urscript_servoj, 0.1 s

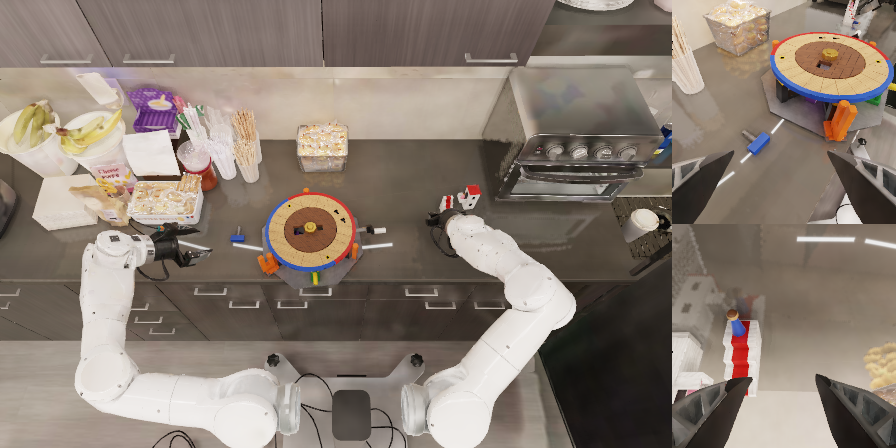R joints -148 50 111 -84 -49 -3 7, 632 -309 72, 74 8 -67, -12 99 0, 49. L joints -45 -8 52 -70 -63 10 -69, 467 423 174, 49 -62 -61, -79 -62 0, 77. Camera -111 26 1234, 51 1 -86, 1 -100 -1
servoj([-2.5802, 0.8643, 1.9382, -1.4634, -0.8516, -0.0565, 0.1164]) # right
rq_move(94) # right
servoj([-0.7890, -0.1332, 0.9096, -1.2273, -1.0962, 0.1774, -1.1997]) # left
rq_move(1) # left

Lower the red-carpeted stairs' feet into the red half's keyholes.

servoj([-2.6025, 0.8462, 1.9271, -1.4316, -0.8699, -0.0331, 0.0891]) # right
rq_move(90) # right
